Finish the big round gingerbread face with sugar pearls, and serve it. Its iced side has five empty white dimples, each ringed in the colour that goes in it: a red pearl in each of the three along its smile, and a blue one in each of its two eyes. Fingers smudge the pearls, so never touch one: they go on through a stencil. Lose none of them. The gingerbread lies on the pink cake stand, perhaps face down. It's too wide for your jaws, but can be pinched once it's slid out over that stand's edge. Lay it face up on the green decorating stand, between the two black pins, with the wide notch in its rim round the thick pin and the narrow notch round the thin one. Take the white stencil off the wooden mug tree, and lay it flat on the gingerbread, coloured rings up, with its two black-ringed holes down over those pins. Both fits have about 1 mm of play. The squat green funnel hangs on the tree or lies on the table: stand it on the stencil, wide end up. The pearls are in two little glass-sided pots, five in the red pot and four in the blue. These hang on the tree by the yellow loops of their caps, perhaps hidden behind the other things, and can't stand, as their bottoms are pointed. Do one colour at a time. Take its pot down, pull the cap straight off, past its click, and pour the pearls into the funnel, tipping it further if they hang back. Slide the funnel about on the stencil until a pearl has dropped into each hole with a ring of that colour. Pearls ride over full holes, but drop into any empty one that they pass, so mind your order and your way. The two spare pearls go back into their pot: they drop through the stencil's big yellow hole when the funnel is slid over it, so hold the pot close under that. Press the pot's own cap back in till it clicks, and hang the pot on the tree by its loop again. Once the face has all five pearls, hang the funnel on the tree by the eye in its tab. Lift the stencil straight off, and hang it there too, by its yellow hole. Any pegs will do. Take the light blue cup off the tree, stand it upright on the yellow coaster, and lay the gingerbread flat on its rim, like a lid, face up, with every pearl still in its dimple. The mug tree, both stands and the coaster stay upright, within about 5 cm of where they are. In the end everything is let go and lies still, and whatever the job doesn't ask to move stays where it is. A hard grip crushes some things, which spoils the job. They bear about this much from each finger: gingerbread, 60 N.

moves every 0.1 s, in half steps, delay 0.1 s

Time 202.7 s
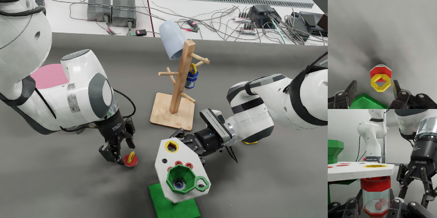C549 R524667348412497452452499588040e606569321 L498684358538591482539502592062e431535306

L521530507
L521526509
L521522511
L521522511
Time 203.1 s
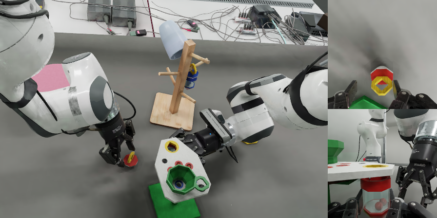C549 R524667348412497452452499588040e606569321 L498686357538591482539502592062e432536308

L521522511
L519520509
L513518506
L507510505500498500460
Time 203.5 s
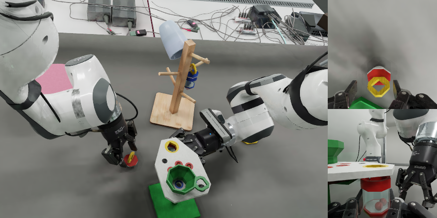C549 R524667348412497452452499588040e606569321 L500687358538591483539501592062e433537309

L502504502500498500460
L500496500500498500460
L498494498500500500460
L496494497502500500462
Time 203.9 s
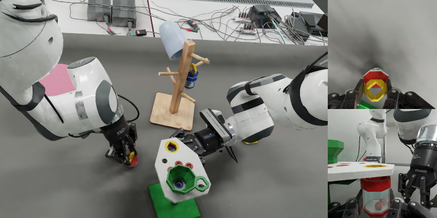C549 R524667348412497452452499588040e606569321 L501689359539591483538501592038e433539312

L496494497502500500462
L496494497500500500462
L494494497
L494494497
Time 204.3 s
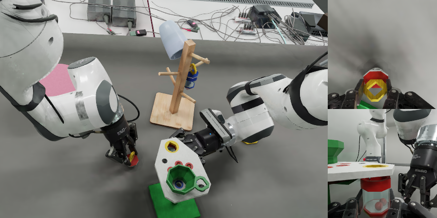C549 R524667348412497452452499588040e606569321 L501689359539591483538501592038e433539311

L494494497
L494494497
L494484497
L494474497
L495458495
L493444493
L491442493
L487444492
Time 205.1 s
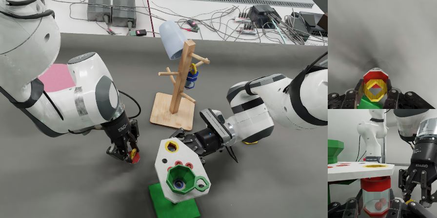C549 R524667348412497452452499588040e606569321 L502685359540590483539500592038e433537309

L485462492
L483478492497498506490
L483492494497498506490
L485498494497498506490
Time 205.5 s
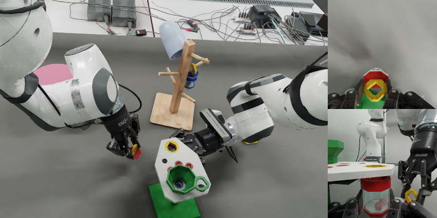C549 R524667348412497452452499588040e606569321 L503679359541590484539499592038e432534304

L485500494497498506490
L486500496497498506490
L488498498
L492496499
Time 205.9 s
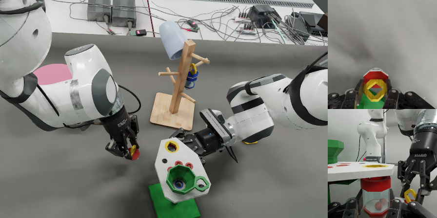C549 R524667348412497452452499588040e606569321 L502679358539591484538500592038e431534303

L494496499
L496498499
hold
hold
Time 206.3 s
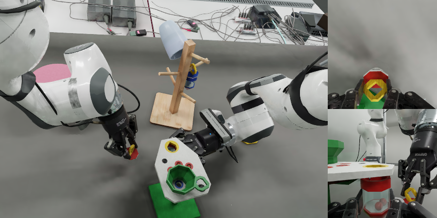C549 R524667348412497452452499588040e606569321 L501679358538591483538501592038e431533302

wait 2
R500512502 L506484503500502498490
R497524506 L507468505500504500490
R498530528498502500490 L513440510500506500490
R500536548 L518416514500508498490
R499536550498504500490e476554511 L520420517500508498490
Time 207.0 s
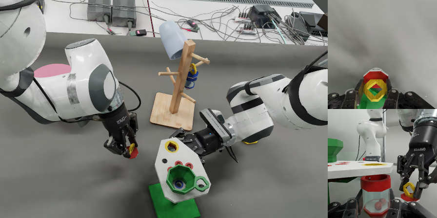C549 R524668350412497452452499588040e606570322 L501675358537591482540502591038e430532300

R523524553498510500490e483538504 L520414519500508498490
R544512550498516500490 L522414519500508498490
R564502549496520499490 L524408519500510498490
R572482550496526499490 L527404522500510498490
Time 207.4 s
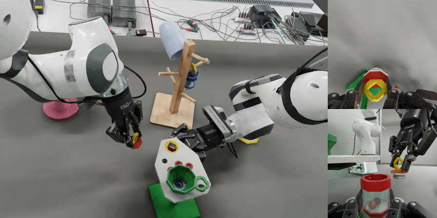C549 R528671358410497456456499590040e605573324 L503662359536591480545502589038e429529292

R578468551498530500490e511466479 L527402522501510496490
R576452550498534500490e518454472 L529402524501510496490
R555414543500536500490 L531388526501512496490
R530380534498538500490 L537372529500514498490
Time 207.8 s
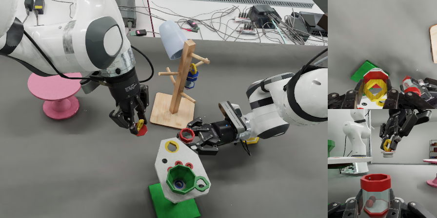C549 R537670366406497466466500594040e605572325 L505649360535591478549502587038e427527287

R497354522498538500490 L544360532500514498490
R476342513494538499490 L550356535501512496490
R459354505492530499490 L564362539501512496490
R450372499492524499490e591396433 L573370542501512496490
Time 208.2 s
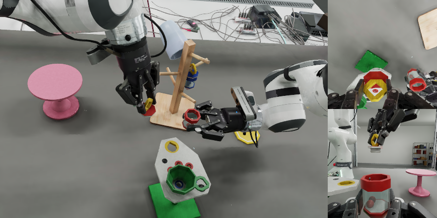C549 R537651373402497482482497598040e614556317 L509627363532591476555503584038e426526283

R460408499492518501490e563434450 L591406544499512496490
R470440500492512499490 L609440546497512496490
R482468502492510499490 L615474547495512493490
R491484505494508499490 L615502549493512493490
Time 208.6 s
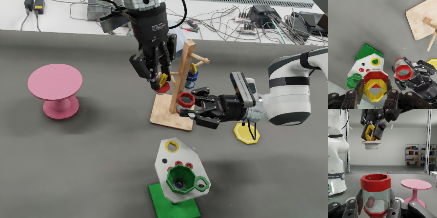C549 R530636372401497488488498599040e624545310 L515610366530593477558502582038e427526284

R495490507496508499490 L605514548493512493490
R497490506496506499490 L591518542493510493490
R497490506496506499490 L574524534493508493490
R497490506496506499490e499500478 L561528526495506493490
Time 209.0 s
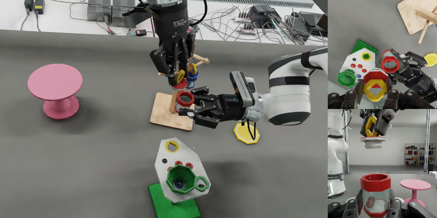C549 R529636372401497489489498599040e625544309 L526610370529592475561502579038e431530295

R497490506496506499490e497500477 L550530521495506493490
R498494502 L544524518497504494490
L542524518497504494490
R504506499 L542524518499504492490
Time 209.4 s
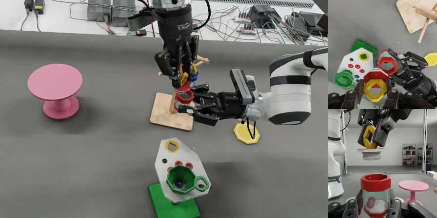C549 R528634373400497491491500600040e625544307 L528613371528592473562504578038e432532298

R506506501 L542528518499502492490
R504504503 L542532518499502492490
L542532518499502492490
Re489508491 L540528515499504492490
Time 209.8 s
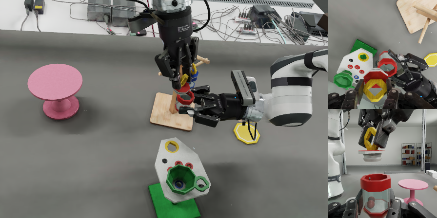C549 R529634373400497492492500600040e625544306 L528614371528592472562504578038e432532299

Re489508491 L538524515499504492490
L538520515501504492490
R498504498 L538518515501504492490
R500504500 L538518515501504492490
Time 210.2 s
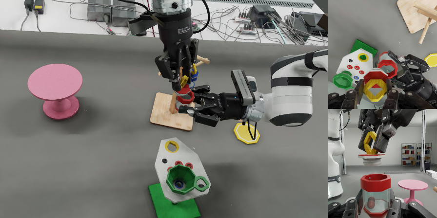C549 R529634373400497492492500600040e625544306 L529615371528592472562505578038e432532300

L532516514501504492490
L525512511499504494490
L515504510
L507496507
